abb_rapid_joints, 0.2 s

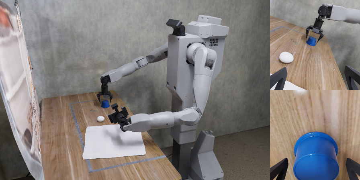R joints -36 -55 50 81 21 -23 76, 582 -408 42, 0 1 -100, 100 -10 0, 89. L joints 20 22 -21 -73 31 17 77, 601 57 156, 0 -100 1, -93 0 36, 89. Torso joints -186. Base. Head 0 50. Camera 993 1610 904, -31 -89 -34, -95 33 0
T_ROB_R: MoveAbsJ [-35.9,-55.3,50.5,81.4,21.1,-23.5,76.5], vmax, fine, tool0;
T_ROB_R: g_MoveTo 89.0;
T_ROB_L: MoveAbsJ [20.5,21.6,-21.0,-72.9,31.2,16.8,77.2], vmax, fine, tool0;
T_ROB_L: g_MoveTo 89.2;
Set_torso [-186.5];
Set_base [0.0,0.0,0.0];
Set_head [0.0,50.3];

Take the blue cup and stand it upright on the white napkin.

T_ROB_R: MoveAbsJ [-35.7,-55.1,50.6,81.1,21.2,-23.4,76.2], vmax, fine, tool0;
T_ROB_R: g_MoveTo 90.0;
Set_base [-0.1,-0.3,0.0];
